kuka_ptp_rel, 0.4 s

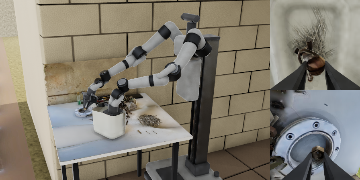R joints -46 4 -31 -33 -48 8 -45, 649 -186 49, 40 1 -91, 91 0 40, 19. L joints -44 18 -43 -63 -13 46 -64, 562 139 62, 4 -19 -98, -90 -43 5, 30. Camera 986 1619 832, -34 -88 -34, -93 36 0

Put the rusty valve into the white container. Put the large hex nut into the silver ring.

R: PTP_REL {A1 2.87, A2 -0.62, A3 4.79, A4 -2.08, A5 -6.22, A6 -1.28, A7 0.45}
R: GRIP(0.0)
L: PTP_REL {A1 0.72, A2 -1.26, A3 0.82, A4 2.11, A5 -1.12, A6 -1.34, A7 0.53}
L: GRIP(0.0)
